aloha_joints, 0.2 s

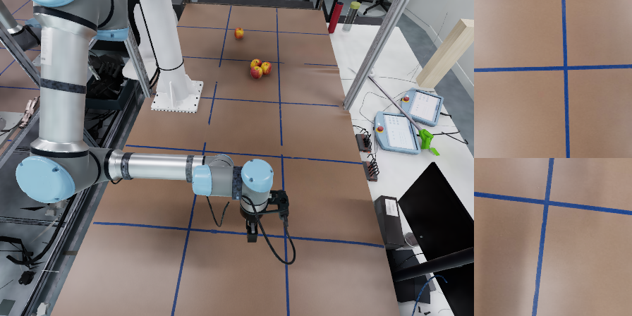R joints 90 -98 99 -90 131 -4, 434 -837 203, -1 -5 -100, 8 -100 5, 88. L joints -91 -88 -96 -88 -135 1, 492 818 243, 3 2 -100, -4 -100 -2, 87. Camera 399 -1114 996, -2 57 -82, 100 6 1
[-1.589, -1.543, -1.676, -1.529, -2.358, 0.010, 1.00, 1.568, -1.703, 1.724, -1.579, 2.287, -0.073, 1.00]

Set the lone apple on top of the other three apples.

[-1.346, -1.387, -1.739, -1.816, -2.294, -0.297, 1.00, 1.568, -1.703, 1.724, -1.579, 2.287, -0.073, 1.00]
